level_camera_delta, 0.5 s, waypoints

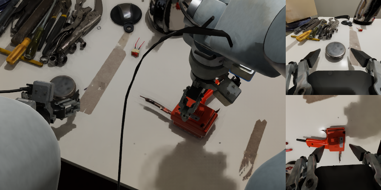R 116 882 564, -7 100 5, -54 0 -84, 82. L -204 923 645, 16 44 88, 98 0 -18, 94. Camera 952, 0 83 56, 100 0 0

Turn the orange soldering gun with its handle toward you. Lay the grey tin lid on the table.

R498519501500500500499 L504512515500500500499
